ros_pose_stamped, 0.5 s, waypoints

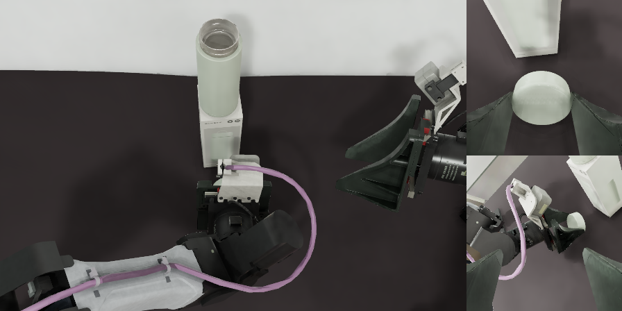R 268 -177 254, 30 94 -18, 74 -35 -57, 87. L 299 -21 62, 91 3 -40, 1 -100 -4, 59. Camera 5 -3 849, 42 -3 -91, -1 -100 3
right_pose: {position: {x: 0.2685, y: -0.1769, z: 0.2535}, orientation: {x: -0.728, y: -0.241, z: -0.380, w: 0.517}}
right_gripper: {position: 0.0866}
left_pose: {position: {x: 0.2994, y: -0.0211, z: 0.0617}, orientation: {x: -0.838, y: 0.007, z: -0.546, w: 0.022}}
left_gripper: {position: 0.0591}

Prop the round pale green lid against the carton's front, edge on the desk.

right_pose: {position: {x: 0.2685, y: -0.1769, z: 0.2533}, orientation: {x: -0.728, y: -0.241, z: -0.380, w: 0.517}}
right_gripper: {position: 0.0869}
left_pose: {position: {x: 0.3269, y: -0.0128, z: 0.0566}, orientation: {x: -0.830, y: -0.032, z: -0.556, w: 0.036}}
left_gripper: {position: 0.0178}
